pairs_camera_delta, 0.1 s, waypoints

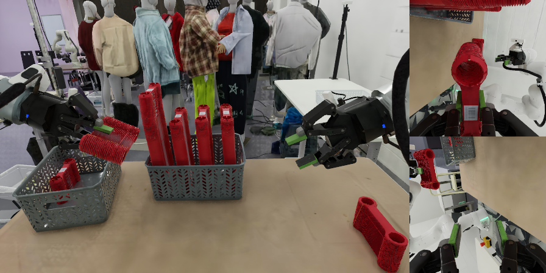R 182 32 489, -86 45 25, 51 79 34, 48. L -221 -2 548, 92 37 15, 40 -84 -36, 20. Camera 507, -5 -90 -42

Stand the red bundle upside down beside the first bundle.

R: position x=-77 y=-33 z=-16 rotation rx=+1.4 ry=-9.2 rz=+19.5 grip=+1 | L: position x=+110 y=-3 z=-50 rotation rx=+1.2 ry=+9.4 rz=-16.3 grip=-19
